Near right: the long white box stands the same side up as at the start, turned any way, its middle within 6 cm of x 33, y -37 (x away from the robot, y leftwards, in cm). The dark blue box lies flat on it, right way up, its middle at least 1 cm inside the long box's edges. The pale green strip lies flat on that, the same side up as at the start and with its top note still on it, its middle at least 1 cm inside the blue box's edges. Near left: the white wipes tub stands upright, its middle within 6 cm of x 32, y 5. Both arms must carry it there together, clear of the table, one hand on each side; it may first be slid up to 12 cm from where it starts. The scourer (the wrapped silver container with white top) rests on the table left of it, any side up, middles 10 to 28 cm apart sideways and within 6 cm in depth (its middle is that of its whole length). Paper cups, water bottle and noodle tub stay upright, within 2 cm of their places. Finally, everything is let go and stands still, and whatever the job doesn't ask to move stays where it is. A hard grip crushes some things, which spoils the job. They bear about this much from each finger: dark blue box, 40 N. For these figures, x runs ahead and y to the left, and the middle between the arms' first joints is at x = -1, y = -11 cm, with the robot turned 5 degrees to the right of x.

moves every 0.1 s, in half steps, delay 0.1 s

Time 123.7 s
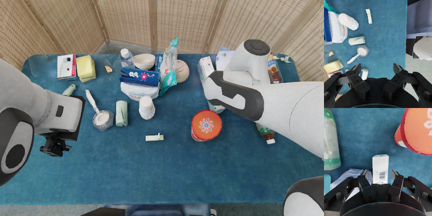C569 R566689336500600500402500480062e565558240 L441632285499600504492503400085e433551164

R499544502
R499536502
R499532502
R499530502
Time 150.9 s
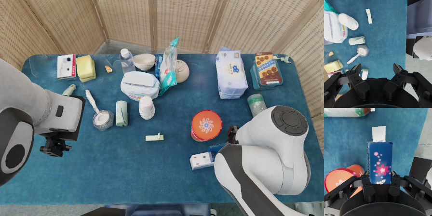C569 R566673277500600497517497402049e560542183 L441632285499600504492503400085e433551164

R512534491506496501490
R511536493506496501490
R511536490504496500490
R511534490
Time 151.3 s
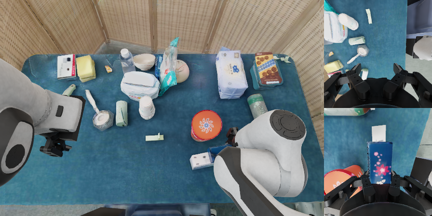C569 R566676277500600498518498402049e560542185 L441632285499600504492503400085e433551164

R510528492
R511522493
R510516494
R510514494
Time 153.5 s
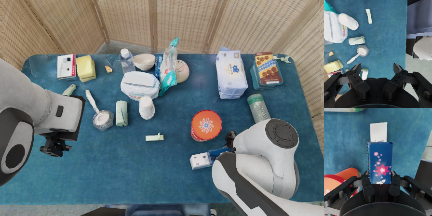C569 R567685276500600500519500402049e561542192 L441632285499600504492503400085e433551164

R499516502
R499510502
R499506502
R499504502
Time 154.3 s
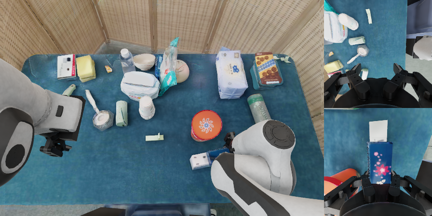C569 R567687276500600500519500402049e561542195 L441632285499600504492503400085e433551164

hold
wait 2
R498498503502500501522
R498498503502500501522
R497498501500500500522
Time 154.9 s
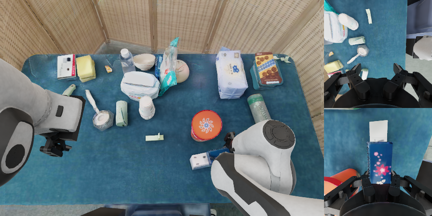C569 R568687276500600500519500402052e561542195 L441632285499600504492503400085e433551164

R498498499500500500515
R497476498499500502506
R497454498
R476420498
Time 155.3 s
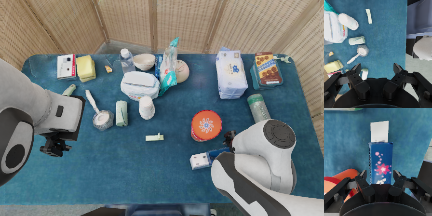C569 R568686277500600501519501402071e561542194 L441632285499600504492503400085e433551164

R457390498
R429396498
R410414499
R399440494498506499500
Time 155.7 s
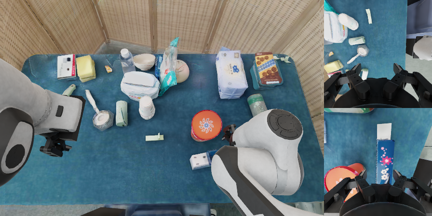C569 R561673280499600501522502402071e560542185 L441632285499600504492503400085e433551164

R396466495497508498500
R399482499496510500500
R401490503496510500500
R430494501494510499500
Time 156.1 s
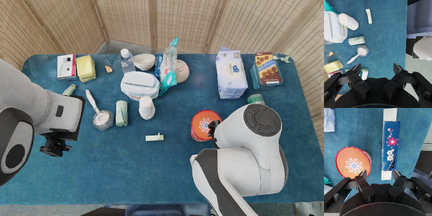C569 R546669281499600503521503402071e559542181 L441632285499600504492503400085e433551164

R431506506494510499500
R428516512491512499500
R414524517493514500500
R432522514493512500500
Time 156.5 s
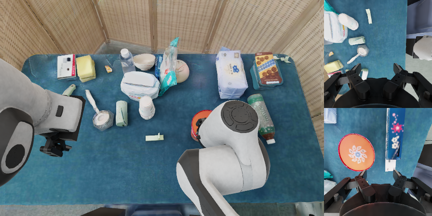C569 R536669283500600502520502402071e557542185 L441632285499600504492503400085e433551164

R429528519496512500500
R426532524497514501500
R416538530497514501500
R432532521497512501500
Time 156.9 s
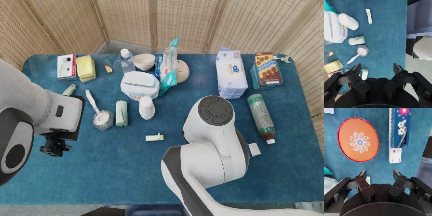C569 R527672285500600501517501401071e555542192 L441632285499600504492503400085e433551164

R430534524498512499500
R428536528498512499500
R418538533499512497500
R437530525499510497500
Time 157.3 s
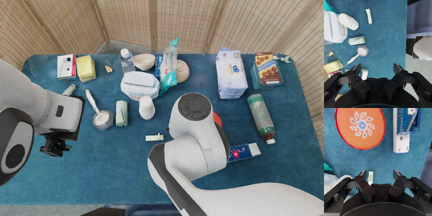C569 R516677289499600500513500401071e553543203 L441632285499600504492503400085e433551164

R434532526499510497500
R436530527499510497500
R436530527501510498500
R438528526501510498500
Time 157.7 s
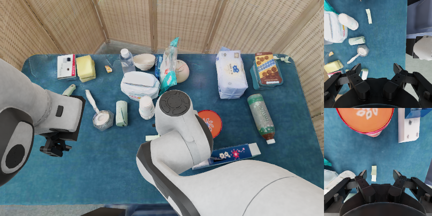C569 R507681292499600500511500401071e550545212 L441632285499600504492503400085e433551164

R454522519501508498500
R460518516499508497500
R466514515501508498500
R469512514501506498500
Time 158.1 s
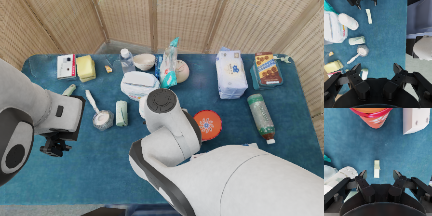C569 R501684295499600499509499400071e548547218 L441632285499600504492503400085e433551164

R472510512501506498500
R473508510501506498500
R474508508501506498500
R474508508502506497500
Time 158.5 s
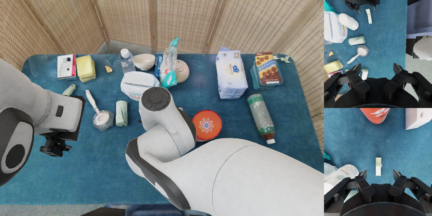C569 R498686296499600499508499400071e547548221 L441632285499600504492503400085e433551164

R477506507502506497500
R483504506501506498500
R488502505
R493500505
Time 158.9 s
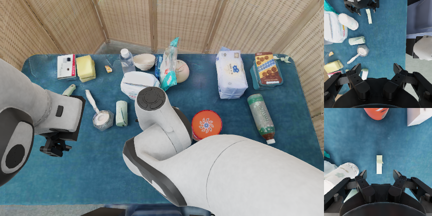C569 R496687297499600499508499400071e547549222 L441632285499600504492503400085e433551164

R494498503
R495498501
R495498501
hold
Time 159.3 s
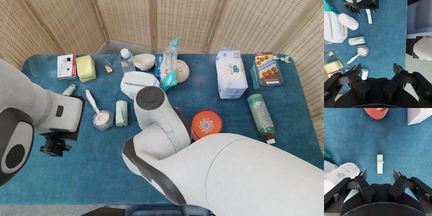C569 R495686297499600499506499400071e546549223 L441632285499600504492503400085e433551164

hold
hold
R504500500
R504500500
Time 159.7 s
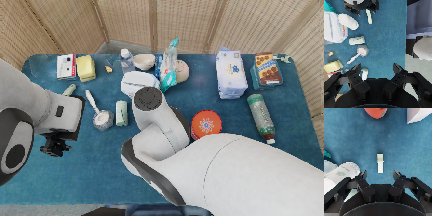C569 R494686297499600500505500400071e546550223 L441632285499600504492503400085e433551164

R504500500
hold
hold
hold
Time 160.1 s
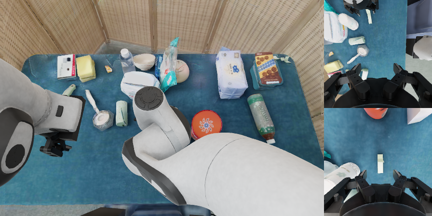C569 R495686297499600500505500400071e546550223 L441632285499600504492503400085e433551164

hold
R497520498501498498477
R493540496501498498477
R490562497500498500481
R487572499501500503491
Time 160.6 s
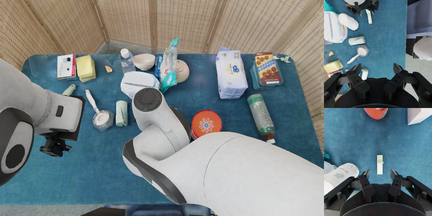C569 R495689297501600500506499400053e546550225 L441632285499600504492503400085e433551164

R485570503
R487560506
R489548507
R490538508
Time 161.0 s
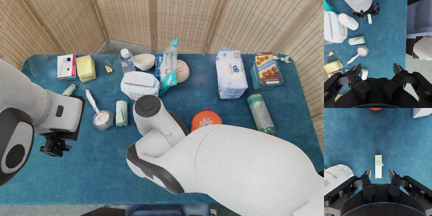C569 R494699295500600498507498400048e545554232 L441632285499600504492503400085e433551164

R492530509
R492524509
R494522510
R495522509
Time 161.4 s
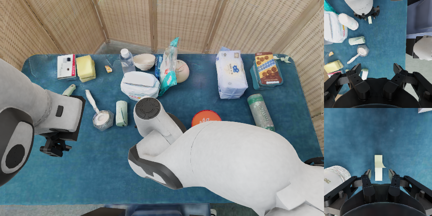C569 R494703296500600498507498400048e544557235 L441632285499600504492503400085e433551164

R495522509
R495518509
R493512508
R493506508
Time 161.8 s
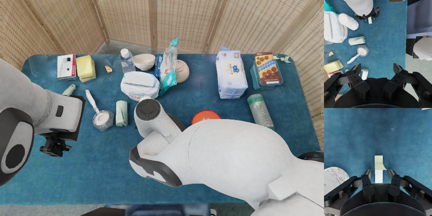C569 R494705296500600498507498400048e543558237 L441632285499600504492503400085e433551164

R495504509
R495502509
R495502509
R497502505
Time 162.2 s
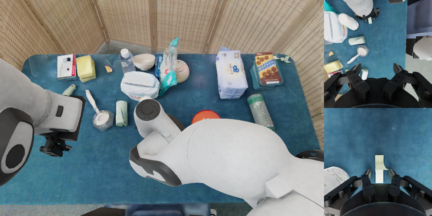C569 R493706296500600499507499400048e542558237 L441632285499600504492503400085e433551164

R498502503
hold
hold
hold
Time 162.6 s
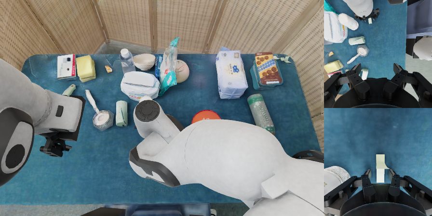C569 R493706297500600500506500400048e542558237 L441632285499600504492503400085e433551164

hold
R500500500500500500460
R500500500500500500460
R501502498500500500460
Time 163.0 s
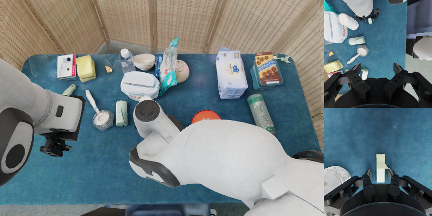C569 R492705297500600500506500400035e542558237 L441632285499600504492503400085e433551164

R503504499498500499465
R504502500500500500474
R507496500500500500482
R505496499500500500482
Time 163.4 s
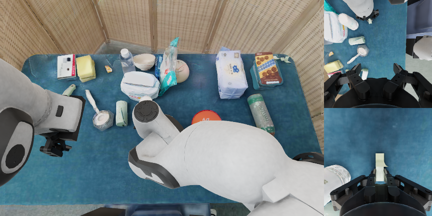C569 R492705296500600500506500400018e542558236 L441632285499600504492503400085e433551164

R505496499500500500482
R506472497
R508448498
R524410486498498499490
R540376470498496499490
R571364442497490498490
R566392439497490498490
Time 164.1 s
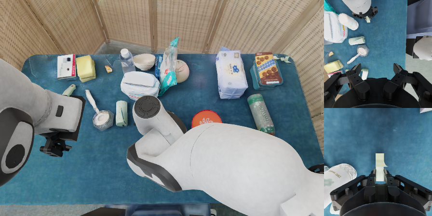C569 R494694298499600502506502400018e545553228 L441632285499600504492503400085e433551164

R586400420495488497490
R602408409495486497490
R617406399495484497490
R595426417497488498490
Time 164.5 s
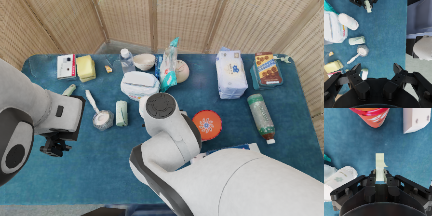C569 R505682291499600501511501401018e549546212 L441632285499600504492503400085e433551164

R591436423497488498490
R590448430497488498490
R596454431496488500490
R578464441496492500490
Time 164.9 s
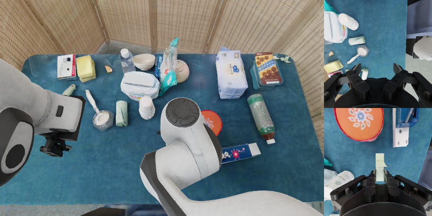C569 R516674285500600502515502401018e553542197 L441632285499600504492503400085e433551164

R583470444496494500490
R589474447495494501490
R598478446495494501490
R581482452495496501490
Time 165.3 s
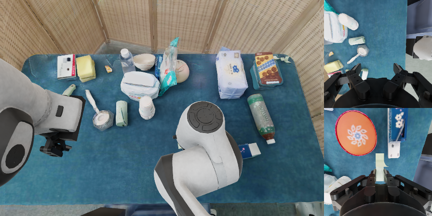C569 R528670282501600502517502401018e556542188 L441632285499600504492503400085e433551164

R582488455495496501490
R585494457495494501490
R597498457495494501490
R580498461495494501490
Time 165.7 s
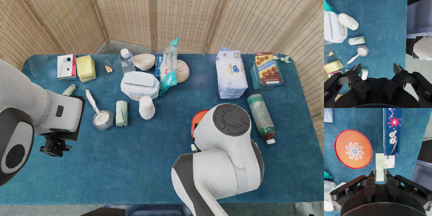C569 R537670281500600502517502401018e558542183 L441632285499600504492503400085e433551164

R585500462496494500490
R581500464496494500490
R581502464496494500490
R574502464496494500490
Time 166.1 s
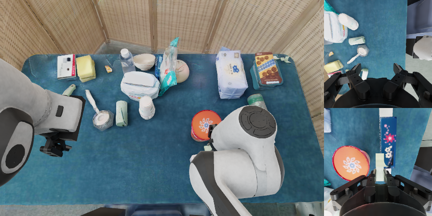C569 R550670279500600502516502401018e559543180 L441632285499600504492503400085e433551164

R554500467496494500490
R544500468497492498490
R537498468497492498490
R534498469497494501490
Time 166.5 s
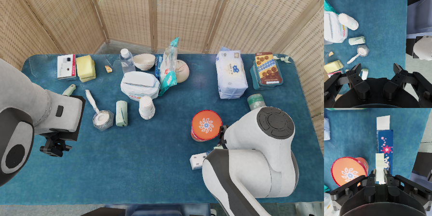C569 R557671279500600501517501401018e560543180 L441632285499600504492503400085e433551164

R532498470497494501490
R531500471497494501490
R529500470497494501490
R526500471497494501490
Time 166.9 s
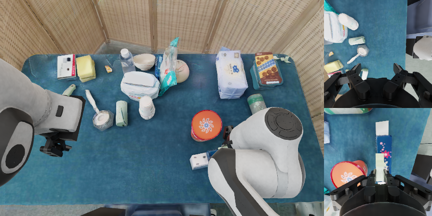C569 R561671278500600501517501401018e560543179 L441632285499600504492503400085e433551164

R526500471497494501490
R521500473498494499490
R513500473498494499490
R509500473497494501490
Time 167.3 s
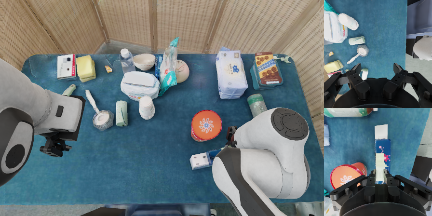C569 R564671278500600501517501401018e560543179 L441632285499600504492503400085e433551164

R506498474497494501490
R506498474497494501490
R505498475
R502496480
